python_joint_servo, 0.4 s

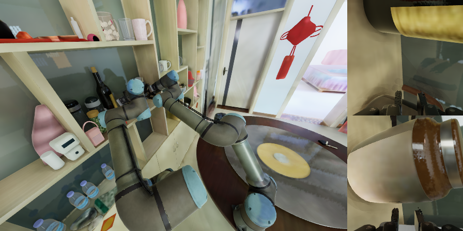R joints -33 -125 -38 -49 111 91, 515 415 595, 14 86 -49, 29 44 85, 22. L joints -52 -57 -105 -52 98 75, 388 478 598, 57 62 -54, 23 51 83, 22. Camera -247 21 915, 82 18 -54, 16 -98 -8
right.servo_j([-0.572, -2.179, -0.672, -0.856, 1.929, 1.582])
right.gripper.move(0.022)
left.servo_j([-0.912, -0.994, -1.827, -0.916, 1.704, 1.313])
left.gripper.move(0.022)

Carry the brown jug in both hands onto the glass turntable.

right.servo_j([-0.566, -2.177, -0.676, -0.851, 1.924, 1.586])
left.servo_j([-0.929, -1.005, -1.823, -0.909, 1.718, 1.304])
